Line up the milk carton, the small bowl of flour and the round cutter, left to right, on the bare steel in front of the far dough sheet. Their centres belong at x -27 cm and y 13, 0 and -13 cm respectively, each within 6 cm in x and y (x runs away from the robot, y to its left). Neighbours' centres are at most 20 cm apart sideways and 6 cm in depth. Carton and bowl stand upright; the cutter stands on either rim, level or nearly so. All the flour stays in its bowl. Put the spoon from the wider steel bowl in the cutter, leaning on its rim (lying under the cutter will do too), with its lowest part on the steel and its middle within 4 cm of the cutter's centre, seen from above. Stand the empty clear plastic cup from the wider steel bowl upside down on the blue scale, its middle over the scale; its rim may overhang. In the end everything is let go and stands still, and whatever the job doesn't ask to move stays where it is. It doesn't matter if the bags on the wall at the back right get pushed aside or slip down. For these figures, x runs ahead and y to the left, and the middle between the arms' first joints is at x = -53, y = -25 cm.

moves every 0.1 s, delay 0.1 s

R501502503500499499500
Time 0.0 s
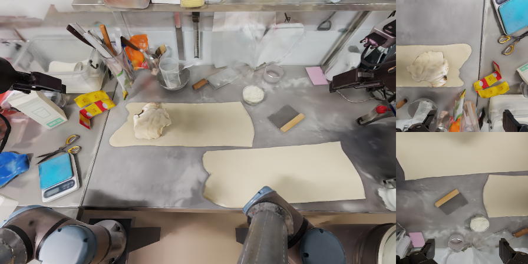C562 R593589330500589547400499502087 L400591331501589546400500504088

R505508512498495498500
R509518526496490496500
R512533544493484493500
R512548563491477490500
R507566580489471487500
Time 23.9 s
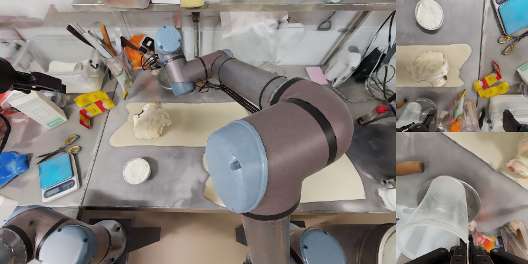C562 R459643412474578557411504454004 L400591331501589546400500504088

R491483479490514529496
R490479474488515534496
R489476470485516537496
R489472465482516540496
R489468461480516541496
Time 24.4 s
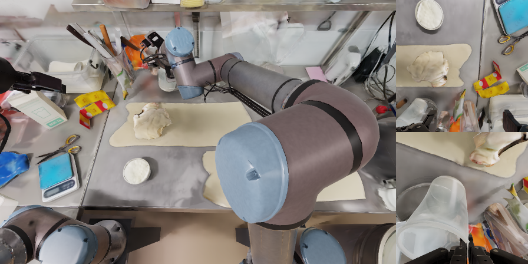C562 R456637405456572553410469469004 L400591331501589546400500504088

R489465456477516542496
R490462452475515543496
R491460448473514542496
R493459445471512541496
R495458443470510540496
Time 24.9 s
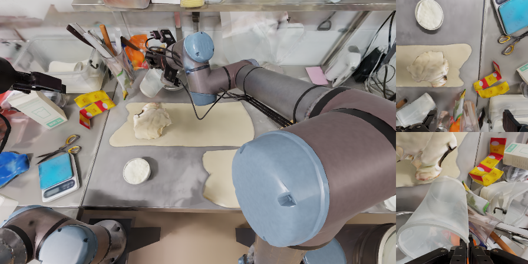C562 R452625391434560546431428495004 L400591331501589546400500504088

R497459441470507538496
R500460441470505535496
R501462441470504532496
R503465443471502528496
R504468446473501525496
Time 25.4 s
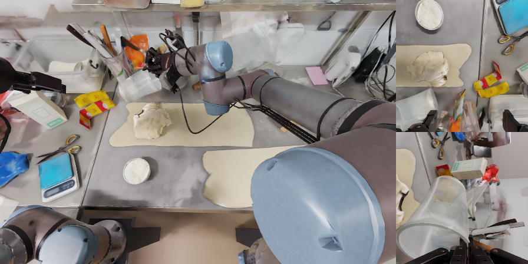C562 R451613374417543535463410524004 L400591331501589546400500504088

R504472451476500521496
R505477458480499517496
R504482465484499514496
R504488475488499510496
R503493484492499506496
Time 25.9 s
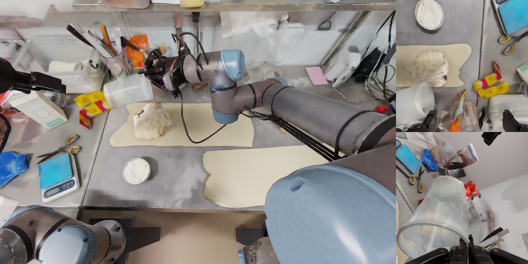C562 R452605361409533527481412544004 L400591331501589546400500504088

R502497491495499503496
R501499495497500501496
R501500497
hold
hold
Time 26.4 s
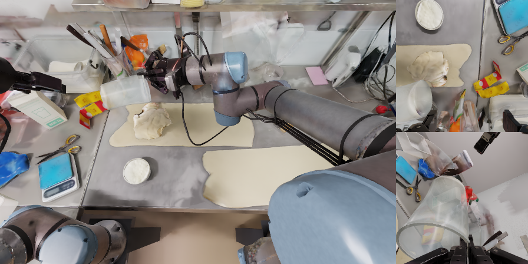C562 R452604358408531525483413547004 L400591331501589546400500504088

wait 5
L501501500
L503503501499503500500
L506506501498507499500
L511511502497511499500
L514515503495516498500
L518519504495520498500
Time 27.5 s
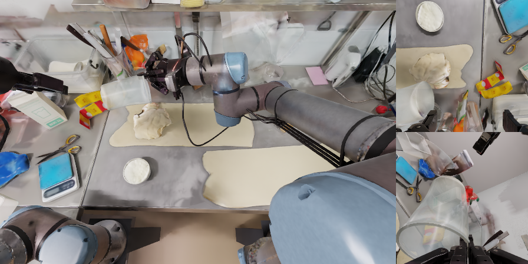C562 R452604358409532525483414548004 L402592332505590544400500510088

L522522505495525497500
L524523505495528495500
L526524506496532494500
L528524507498534492500
L528523508500536491500
